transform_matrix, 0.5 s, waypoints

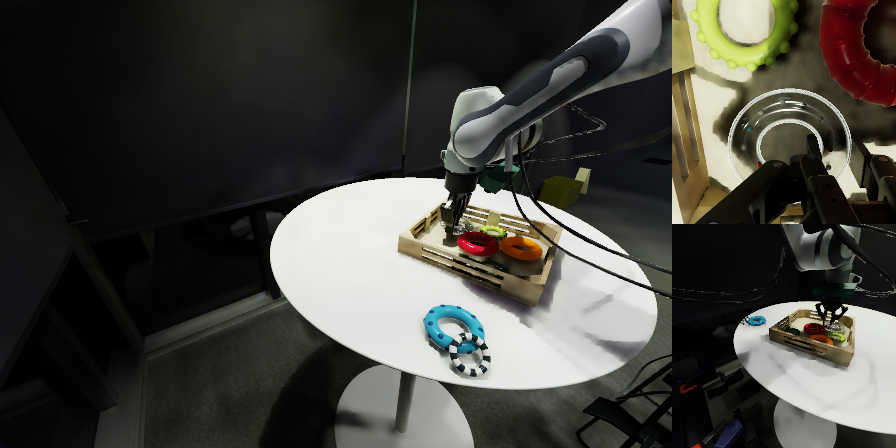R 696 -37 22, 1 0 -100, -26 97 -1, 27. Camera 279 552 403, 77 -42 -48, -49 -87 -4
matrix: -0.966 -0.258 0.007 0.696 -0.258 0.966 -0.004 -0.037 -0.006 -0.006 -1.000 0.022; gripper: 0.027

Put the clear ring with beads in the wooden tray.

matrix: -0.964 -0.266 -0.001 0.694 -0.266 0.964 0.002 -0.037 0.001 0.002 -1.000 0.020; gripper: 0.047
